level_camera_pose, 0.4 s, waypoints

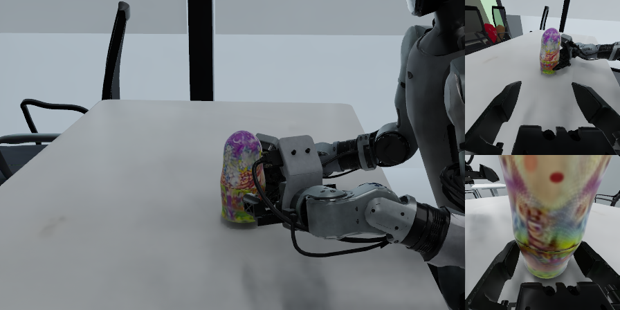R 19 419 983, -61 16 -77, -78 2 62, 76. L 62 339 801, -31 26 92, 95 0 32, 82. Camera 460, 0 32 95, 100 0 0
R505605496439516423422502562076 L516585450469526592595500532082

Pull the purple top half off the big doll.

R507605477463516409408502538035 L516585450469525592595499532082
